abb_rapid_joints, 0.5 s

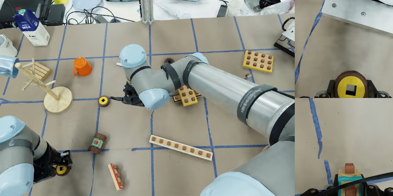R joints 117 -58 93 -126 -91 -142, 519 37 51, -1 0 -100, 20 98 0, 32. L joints -66 -75 -147 -63 92 -174, 240 343 48, -24 -8 -97, -31 95 0, 52. Camera 177 -20 802, 42 4 -91, -2 -100 -5
T_ROB_R: MoveAbsJ [116.7,-58.3,92.8,-125.5,-91.0,-141.9], vmax, fine, tool0;
T_ROB_R: g_MoveTo 31.7;
T_ROB_L: MoveAbsJ [-65.7,-74.6,-147.1,-62.6,91.7,-173.9], vmax, fine, tool0;
T_ROB_L: g_MoveTo 51.9;

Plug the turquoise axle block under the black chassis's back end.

T_ROB_R: MoveAbsJ [116.6,-58.3,92.3,-124.4,-89.9,-141.9], vmax, fine, tool0;
T_ROB_R: g_MoveTo 0.7;
T_ROB_L: g_MoveTo 11.7;
